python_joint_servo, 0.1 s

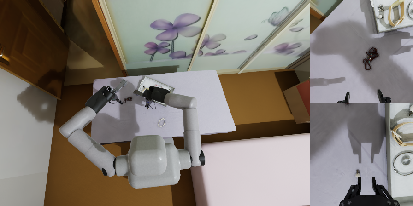R joints 94 5 -124 -68 121 58 -11, 450 1 46, 2 2 -100, 77 -64 0, 24. L joints -102 46 119 -87 -90 63 -3, 493 261 116, 15 2 -99, -65 -75 -11, 69. Camera 44 -22 1285, 32 -2 -95, -9 -100 -1
right.servo_j([1.645, 0.089, -2.171, -1.186, 2.106, 1.014, -0.188])
right.gripper.move(0.024)
left.servo_j([-1.775, 0.799, 2.082, -1.518, -1.572, 1.094, -0.060])
left.gripper.move(0.069)

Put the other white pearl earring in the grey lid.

right.servo_j([1.636, 0.078, -2.176, -1.201, 2.115, 1.007, -0.205])
right.gripper.move(0.025)
left.gripper.move(0.070)
